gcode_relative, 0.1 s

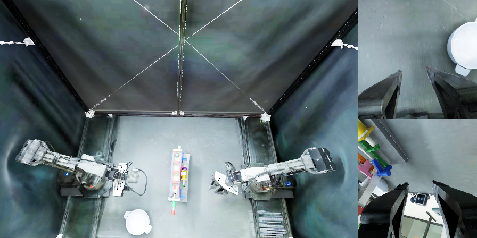R -71 -179 133, -17 52 -83, -46 -79 -40, 30. L -51 231 167, -11 -44 -89, -99 4 10, 32. Camera -219 19 1244, 45 -2 -89, 1 -100 2

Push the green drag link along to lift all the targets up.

T1 G91 G1 X-1.1 Y-6.5 Z3.7 A-0.9 B-0.8 C1.0 S30.0
T2 G91 G1 X0.0 Y0.7 Z-0.1 A0.0 B0.0 C0.0 S32.1
